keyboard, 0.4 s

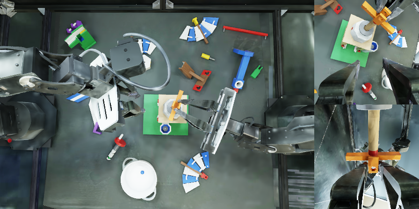R 46 440 36, -93 0 36, -36 0 -93, 14. L -51 431 43, 60 79 -14, 28 -36 -89, 34. Camera 694, -2 100 9, 100 2 0

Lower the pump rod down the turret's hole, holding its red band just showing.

R> f14 x14 L> x1
